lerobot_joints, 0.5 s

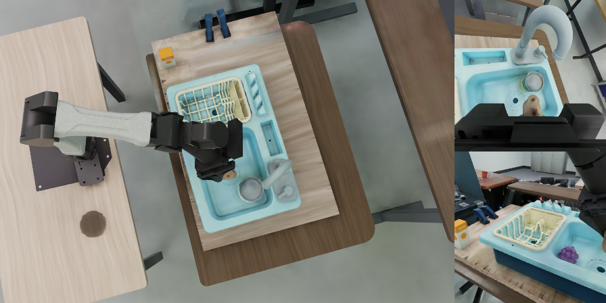R joints -18 92 70 -30 17 -15, 353 -176 141, 47 -46 -75, -25 -89 38, 33. Camera 343 -289 1224, 5 15 -99, 97 -26 1
{"j1.pos": -17.7, "j2.pos": 92.2, "j3.pos": 70.2, "j4.pos": -29.9, "j5.pos": 17.0, "j6.pos": -15.0, "grip.pos": 44}

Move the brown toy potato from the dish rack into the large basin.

{"j1.pos": -19.6, "j2.pos": 97.1, "j3.pos": 60.8, "j4.pos": -15.4, "j5.pos": 15.0, "j6.pos": -20.2, "grip.pos": 0}
